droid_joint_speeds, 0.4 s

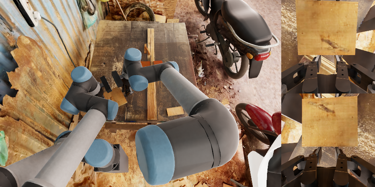R joints -169 -93 124 -116 -77 257, 343 74 152, -13 21 -97, 91 41 -3, 30. L joints -200 -119 143 -118 -97 45, 288 197 148, 2 -13 -99, -91 -42 4, 30. Camera -100 9 947, 47 -3 -88, -5 -100 1

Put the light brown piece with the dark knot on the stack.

[0.37, 0.43, -0.52, 0.25, -0.05, -0.50, 0.65, 0.28, -0.18, 0.05, 0.11, 0.07, -0.58, 0.65]
